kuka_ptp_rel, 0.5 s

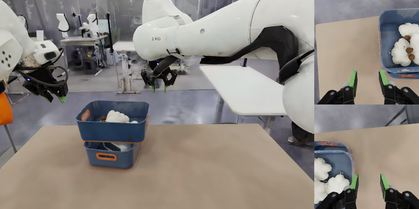R joints 34 25 -1 -72 -11 111 42, 650 -34 278, 34 -3 -94, -7 -100 0, 40. L joints -1 -22 -6 -133 -1 141 1, 552 340 281, 50 -4 -86, -8 -100 -1, 41. Camera -83 -17 554, 91 -1 -42, -1 -100 0

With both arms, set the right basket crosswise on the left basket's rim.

R: PTP_REL {A1 0.10, A2 0.18, A3 -0.06, A4 0.12, A5 0.03, A6 0.03, A7 0.04}
L: PTP_REL {A1 -0.14, A2 0.19, A3 0.04, A4 0.04, A5 0.09, A6 0.13, A7 -0.12}
L: GRIP(39.9)
